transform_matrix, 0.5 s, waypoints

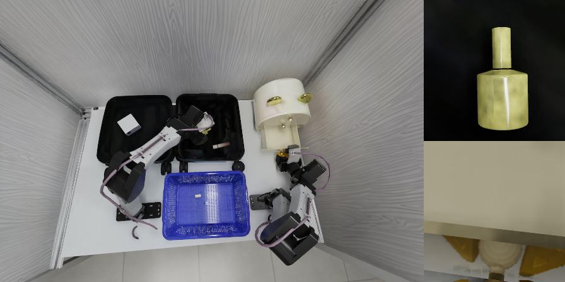R 217 -388 49, 79 10 -60, 11 -99 -2, 21. L 350 11 61, 23 -34 -91, -86 -51 -3, 58. Camera 58 1 881, 29 -5 -96, -7 -100 4
right matrix: 0.598 0.113 0.794 0.217 0.054 -0.993 0.101 -0.388 0.800 -0.018 -0.600 0.049; gripper: 0.021
left matrix: 0.456 -0.860 0.230 0.350 -0.792 -0.510 -0.336 0.011 0.406 -0.029 -0.913 0.061; gripper: 0.058

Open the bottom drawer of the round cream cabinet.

right matrix: 0.605 0.104 0.790 0.218 0.028 -0.994 0.110 -0.387 0.796 -0.045 -0.604 0.048; gripper: 0.040
left matrix: 0.456 -0.860 0.229 0.350 -0.792 -0.510 -0.336 0.011 0.405 -0.028 -0.914 0.061
